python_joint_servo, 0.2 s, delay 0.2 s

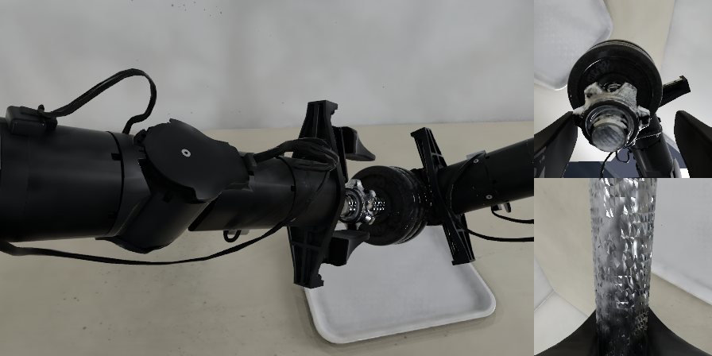R joints -4 96 -48 68 50 15, 339 -173 134, 30 67 -68, -83 -17 -54, 21. L joints -56 96 -61 -68 1 -51, 277 -103 222, 47 -71 -52, 67 -11 74, 75. Camera 7 -10 487, 75 0 -66, -2 -100 -2
right.servo_j([-0.071, 1.681, -0.844, 1.193, 0.878, 0.254])
right.gripper.move(0.021)
left.servo_j([-0.975, 1.670, -1.058, -1.192, 0.011, -0.884])
left.gripper.move(0.075)

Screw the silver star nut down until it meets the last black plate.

right.servo_j([-0.072, 1.668, -0.860, 1.215, 0.899, 0.278])
right.gripper.move(0.000)
left.servo_j([-0.975, 1.669, -1.049, -1.531, 0.003, -1.743])
left.gripper.move(0.041)
